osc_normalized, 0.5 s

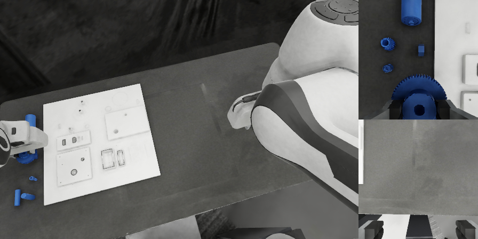R 325 -249 316, -4 -1 -100, -1 -100 1, 77. L 531 427 77, -1 1 -100, -3 -100 -1, 33. Camera 167 8 790, 41 -12 -90, -30 -95 -1

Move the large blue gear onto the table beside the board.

[0.000, 0.000, 0.000, 0.000, 0.000, 0.000, -0.99, -0.118, 0.243, -0.125, 0.000, 0.000, 0.000, 0.27]
